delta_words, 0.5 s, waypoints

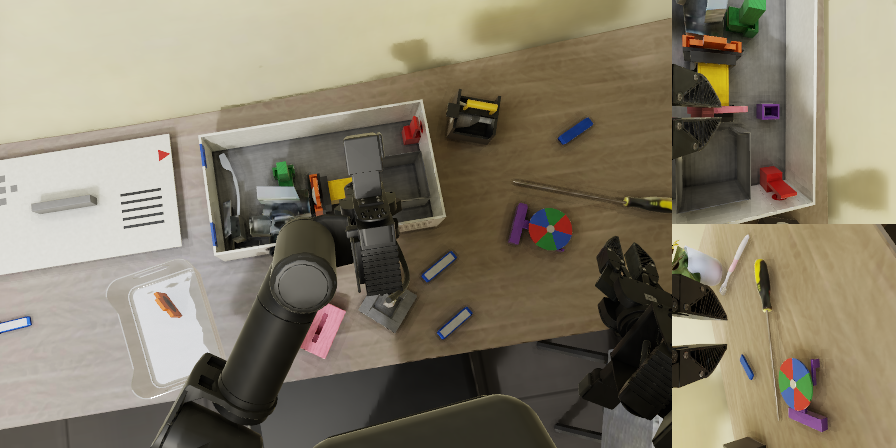R 411 841 105, 25 71 67, -94 0 35, 24. L 42 881 206, -3 85 52, 99 -5 14, 11. Camera 990, 0 99 17, 100 0 0

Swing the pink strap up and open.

R right 0 L left 3 down 3 near 2 tipleft 1 open 13
